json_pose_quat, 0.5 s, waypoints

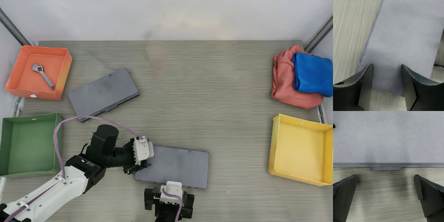R 182 -16 22, 85 -11 -52, -11 -99 2, 92. L 288 60 57, 17 -81 -55, -98 -21 0, 45. Camera 135 -7 863, 37 1 -93, 1 -100 0
{"right": {"position": [0.182, -0.016, 0.022], "rotation": [0.038, 0.871, -0.043, 0.487], "gripper": 0.092}, "left": {"position": [0.288, 0.060, 0.057], "rotation": [0.298, 0.685, -0.554, 0.366], "gripper": 0.045}}

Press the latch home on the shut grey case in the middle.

{"right": {"position": [0.180, -0.012, 0.022], "rotation": [0.034, 0.875, -0.046, 0.481], "gripper": 0.093}, "left": {"position": [0.280, 0.067, 0.046], "rotation": [0.299, 0.702, -0.550, 0.340], "gripper": 0.044}}
